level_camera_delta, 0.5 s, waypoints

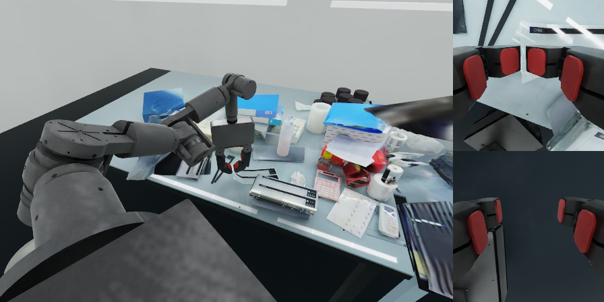R 487 895 -200, 13 99 11, 64 0 -77, 106. L 38 721 765, 6 100 5, 100 -6 5, 2. Base. Head 50 39. Camera 768, 0 62 79, 100 0 0

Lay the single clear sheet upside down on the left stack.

R500500500500500500500 L524318501528505463498 B500500501 E500500
